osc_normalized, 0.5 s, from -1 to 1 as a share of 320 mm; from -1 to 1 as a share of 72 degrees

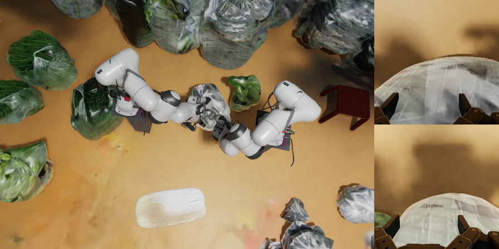R 28 -214 125, 49 12 -86, -38 92 -9, 88. L 40 -10 169, 21 -22 -95, 54 84 -7, 88. Camera -595 -11 1901, 32 5 -95, 20 -98 2

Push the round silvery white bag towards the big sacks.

[0.083, 0.016, 0.011, -0.008, 0.011, -0.018, -1.00, 0.088, 0.009, 0.007, 0.000, -0.037, 0.016, -1.00]
